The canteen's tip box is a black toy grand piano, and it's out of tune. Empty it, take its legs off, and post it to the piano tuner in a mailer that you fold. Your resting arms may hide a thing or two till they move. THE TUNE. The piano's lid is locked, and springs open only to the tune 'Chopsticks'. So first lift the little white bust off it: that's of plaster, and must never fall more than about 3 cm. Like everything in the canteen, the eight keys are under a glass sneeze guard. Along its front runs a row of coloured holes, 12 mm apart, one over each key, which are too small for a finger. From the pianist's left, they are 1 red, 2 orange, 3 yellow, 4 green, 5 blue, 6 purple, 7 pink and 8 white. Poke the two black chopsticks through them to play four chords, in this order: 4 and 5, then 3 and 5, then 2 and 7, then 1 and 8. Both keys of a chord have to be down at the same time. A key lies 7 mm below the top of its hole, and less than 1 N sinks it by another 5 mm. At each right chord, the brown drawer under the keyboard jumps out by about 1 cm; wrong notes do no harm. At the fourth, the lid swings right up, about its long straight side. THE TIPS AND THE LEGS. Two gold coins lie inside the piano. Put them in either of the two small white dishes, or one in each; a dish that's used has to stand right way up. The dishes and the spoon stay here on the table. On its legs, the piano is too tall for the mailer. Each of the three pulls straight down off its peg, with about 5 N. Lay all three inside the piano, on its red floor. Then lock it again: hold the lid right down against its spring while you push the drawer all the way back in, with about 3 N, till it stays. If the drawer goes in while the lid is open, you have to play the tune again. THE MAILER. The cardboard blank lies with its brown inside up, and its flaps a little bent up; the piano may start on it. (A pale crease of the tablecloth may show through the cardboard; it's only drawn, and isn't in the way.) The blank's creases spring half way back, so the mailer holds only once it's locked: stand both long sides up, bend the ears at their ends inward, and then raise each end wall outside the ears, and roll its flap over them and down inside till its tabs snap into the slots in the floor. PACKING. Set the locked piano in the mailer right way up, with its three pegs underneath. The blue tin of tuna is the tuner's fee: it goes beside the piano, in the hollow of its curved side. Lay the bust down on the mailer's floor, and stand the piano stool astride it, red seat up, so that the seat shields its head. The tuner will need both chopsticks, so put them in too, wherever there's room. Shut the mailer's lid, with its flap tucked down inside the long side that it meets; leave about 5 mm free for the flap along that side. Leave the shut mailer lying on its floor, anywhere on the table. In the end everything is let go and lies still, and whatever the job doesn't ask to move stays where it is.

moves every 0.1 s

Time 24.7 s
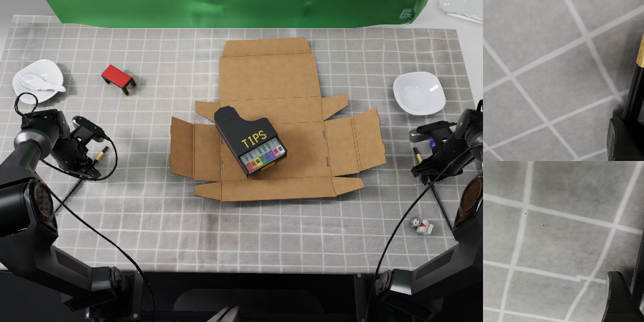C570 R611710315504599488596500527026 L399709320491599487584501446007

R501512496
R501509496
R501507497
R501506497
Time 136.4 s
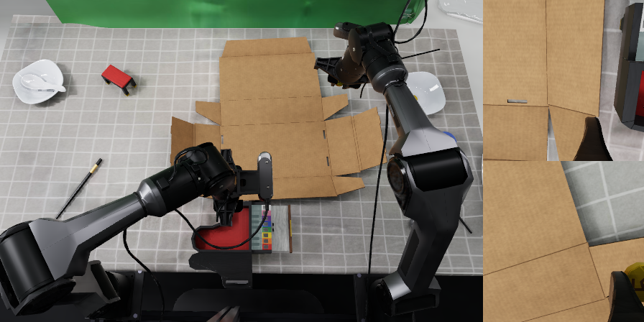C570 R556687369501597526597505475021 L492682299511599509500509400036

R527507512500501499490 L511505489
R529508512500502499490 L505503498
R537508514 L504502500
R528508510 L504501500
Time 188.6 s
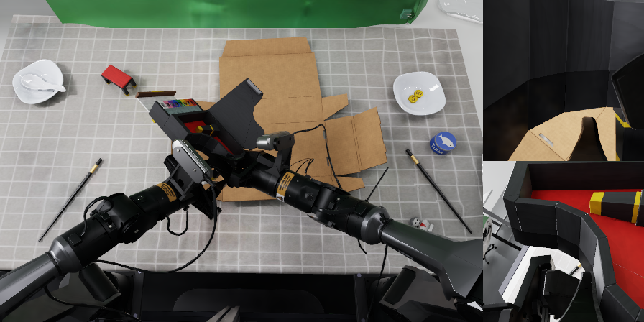C570 R486663314418525551551571548055 L485671308560561552565500424040

L499502502500499500466
L499502501500499500466
L499502501500499501480
L499502501500499501493
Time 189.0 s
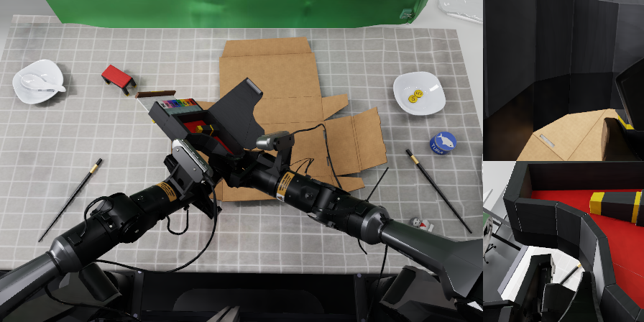C570 R486663314418525551551571549055 L485671308560561552566500425014

L498503501500500501493
L499503500499500500493
L498508498498500502490
L496513495496500503490
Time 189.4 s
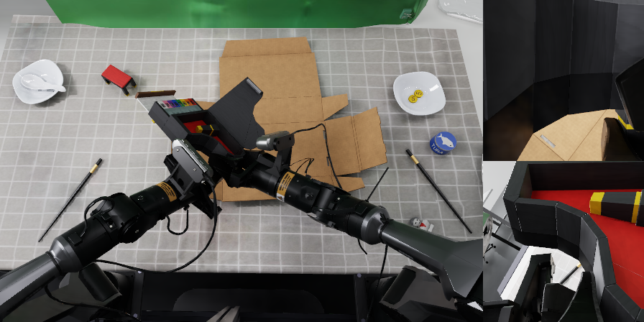C570 R486663314418525551551571549055 L486671308560561552566500425014

L495517494496500503490
L494520493495500504490
L494522492493498503490
L494522490491496502490
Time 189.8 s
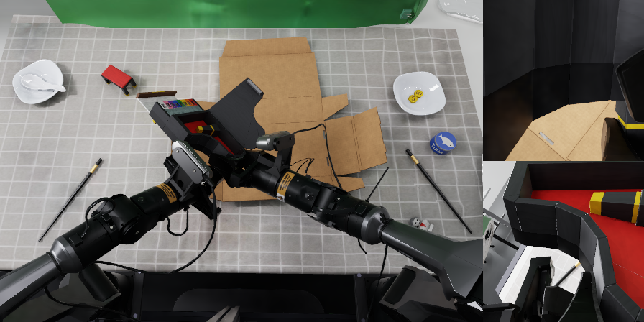C570 R486664314418525551552570548055 L485673308559562552567498426014

L493522491491496503490
R499498499 L493520492493498504490
L495513495499504506490
L495511496503509508490
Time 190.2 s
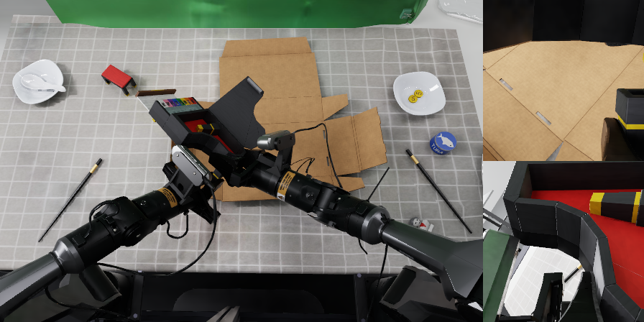C570 R486663314418524551551571549055 L484677306557566550567498426014

L494511496503508507490
R500502499 L494509496501505504490
R500502500 L495508495497498500490
R500502500 L496507495495494497490
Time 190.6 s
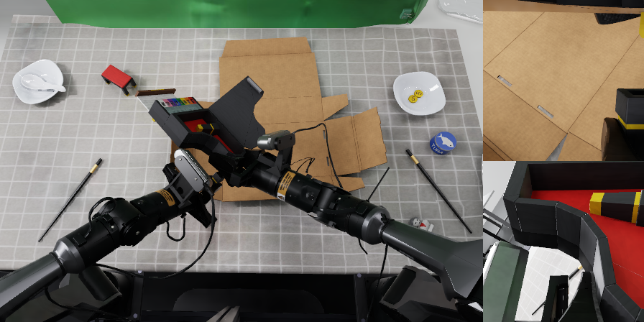C570 R486662314417524551551571549055 L482680305556568547564501423014

R500502500 L496504496496494497490
R500502500 L498501498498497498490
R500502500 L500498499
R500502500 L500498499
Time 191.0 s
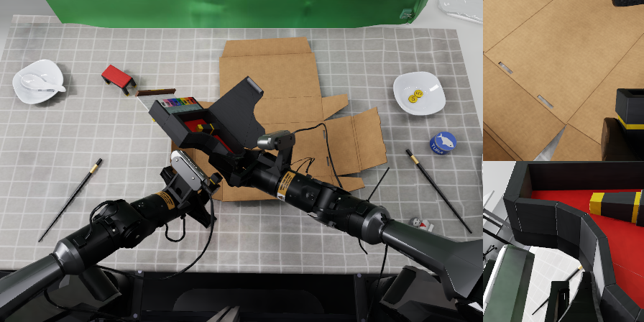C570 R486662314417524551551571549055 L481681304555569548567498426014

R500502500 L500498499
L500498499
R500502500 L500498499
R500502500 L500498499
L500498499
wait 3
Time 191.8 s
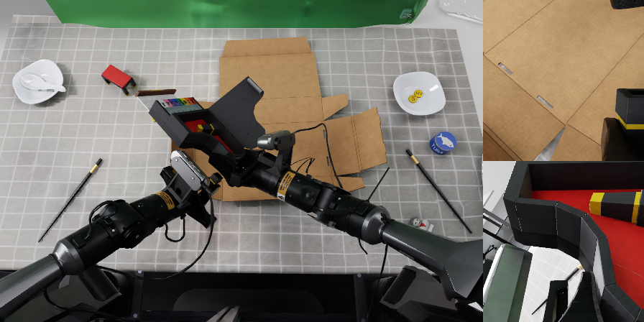C570 R486663314418524551551571549055 L481681304555568548567498426014

hold
hold
hold
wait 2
R501503499504499496490 L498493495
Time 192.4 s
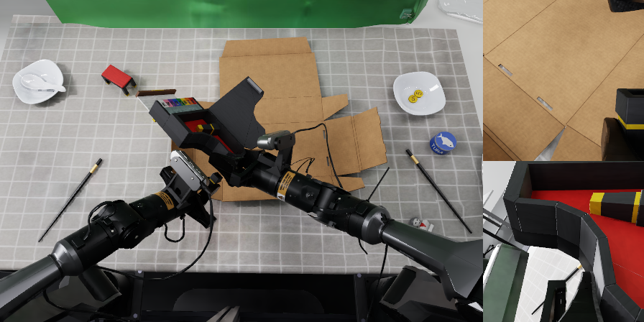C570 R486663314418524551551571549055 L481680304555568548567497426014

R503506498509497492490 L496485491499500499490
R505508498513495488490 L495472488498500498490
R506510497516494486490 L495463488498500498490
R506508497512496489490 L497471492
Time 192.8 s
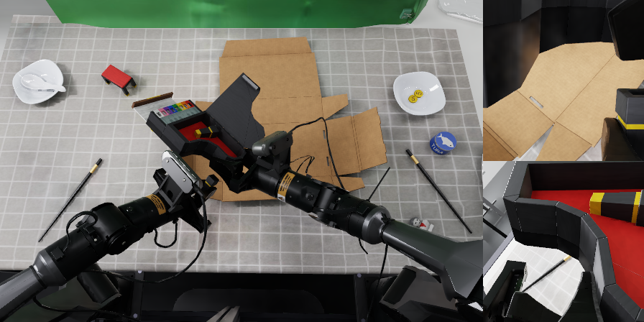C570 R487664314417527550555558560055 L480672300558567546567494426014

R508509498512496489490 L495470493497498499490
R509510498512496488490 L493466493496497500490
R508510498510497490490 L494472494497498500490
R509511498511496488490 L492473497496496501490
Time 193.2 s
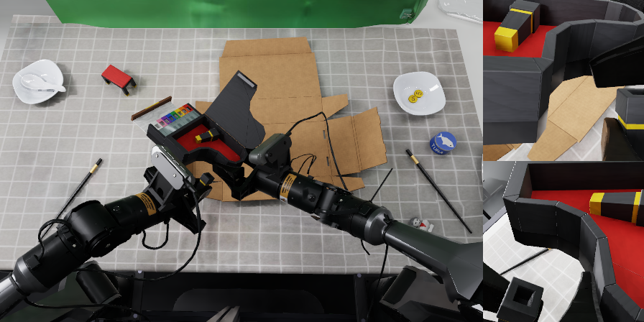C570 R488666313418530549557543569055 L479662298558568545568490428014

R510512498513496487490 L490473499495494503490
R511513498515495485490 L489475504493491505490
R511514497516494484490 L488481508492489507490
R512514497516493484490 L489495515491488510490
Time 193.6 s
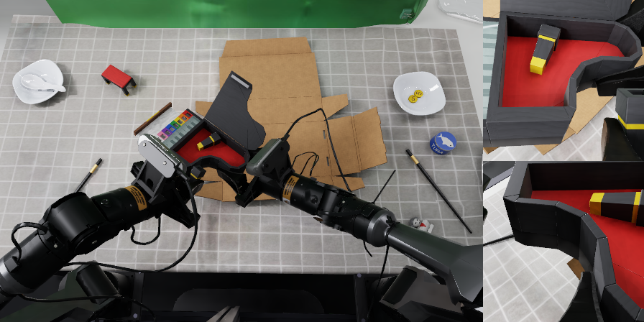C570 R491669313420534549557522579055 L476653298552573545574488434014

R512514497516493484490 L489506520490487513490
R511513497514494486490 L491515522491488514490
R510512498512495488490 L492517522492489512490
R510510499509496490490 L492517519494490510490
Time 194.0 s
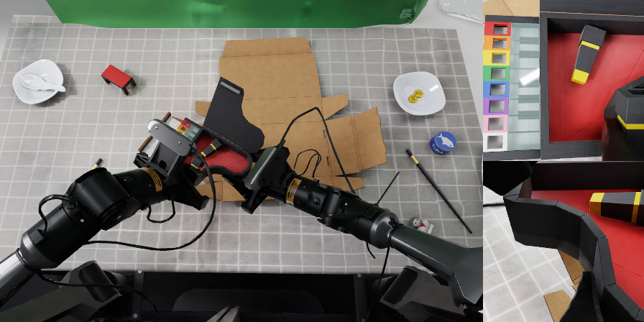C570 R493671312421538548552502585055 L475657303538583541581492443014

R508508499506498492490 L494512515496492508490
R508508499505498493490 L494509512498494506490
R507508499504498494490 L495509510498496505490
R507508499503498495490 L496509509498496505490
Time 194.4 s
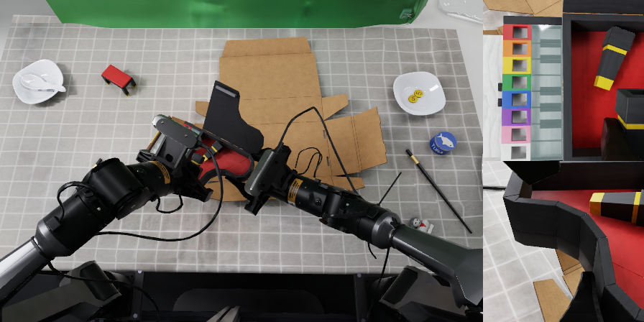C570 R494672312421540547548491587055 L474661306530587539585495447014

R507508499503499495490 L495509509498496505490
R507508499503499495490 L495509509499496505490
R507507499503499495490 L495508509499496504490
R507507499502500496490 L496508509499497504490
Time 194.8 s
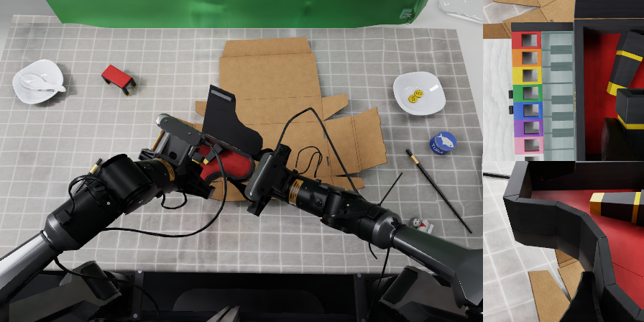C570 R495673312422541547544483588055 L474663307526589538586497449014

R507507499 L496505507499497503490
R506506499 L496503506500498503490
R506506500498502499490 L496501506
R505505500497502500490 L496501505
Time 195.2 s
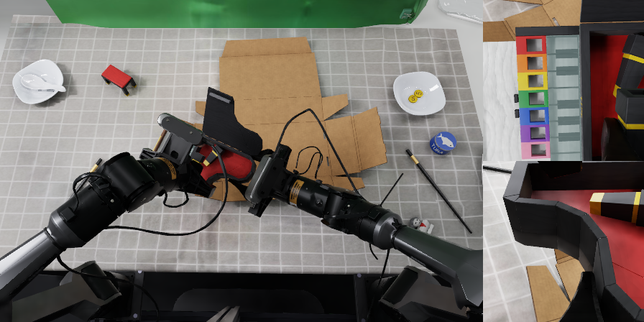C570 R495673312422542547543480588055 L474664307525589538586497450014

R505505500497502500490 L497501505
R505505500497502500490 L497501505
R505505500497502500490 L497501505
R505505500497503500490 L497501505
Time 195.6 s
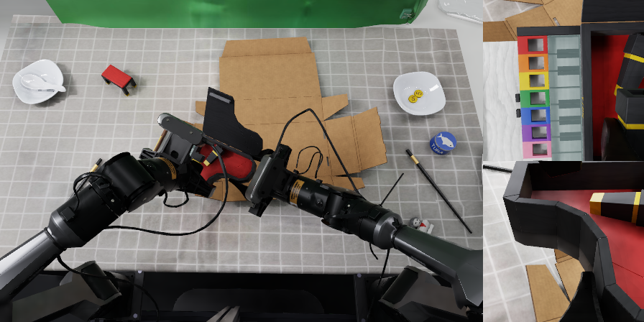C570 R495673312422542547542480588055 L474664308524589538586498450014

R504504500497503500490 L497501505
R504505500497502500490 L497500504
R504505499497502500490 L498500502
R504504499497502500490
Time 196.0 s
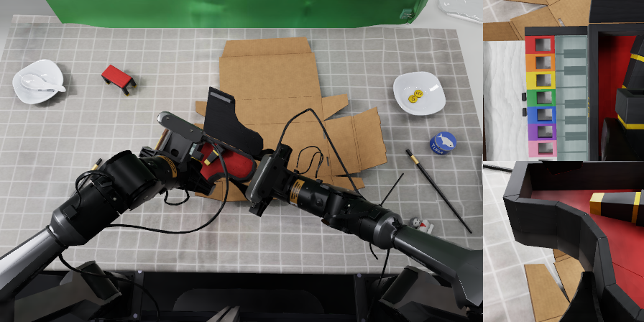C570 R495674312423542547543480588055 L473664309523590538587499451014

R504504499497502501490
R504504499497502501490
R503504499497502501490
R503504499497502501490
R503504499497502501490
R503504499
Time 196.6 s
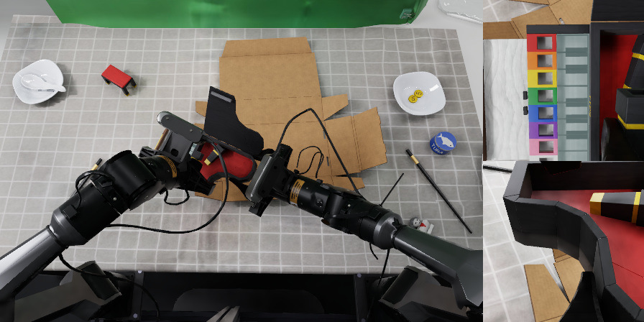C570 R496674312423542547543481588055 L473664309522590538587499451014

R503504499
R503504498 L501500500501507500490
R503504498 L502500499502515501490
R503504499 L503500499503521502490
R503504499 L506500497503523501490
